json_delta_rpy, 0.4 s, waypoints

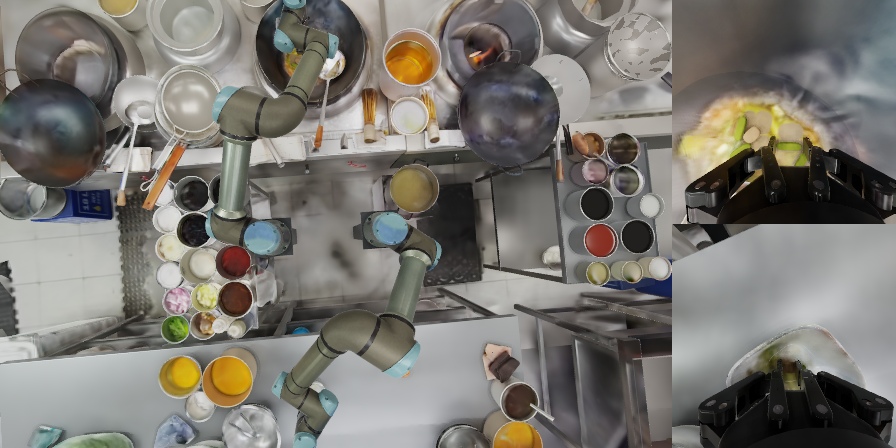R -675 121 35, 0 0 -100, -38 -93 1, 22. L 834 50 44, 10 0 -100, 99 -10 10, 47. Camera -14 -1 1349, 4 -3 -100, -8 -100 3

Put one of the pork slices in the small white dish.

{"right": {"position": {"x": 1.1, "y": -0.9, "z": -2.5}, "grip": 0.42}, "left": {"position": {"x": -0.4, "y": -1.0, "z": -4.6}, "rotation": {"roll": 0.5, "pitch": 0.0, "yaw": 0.0}, "grip": 0.41}}
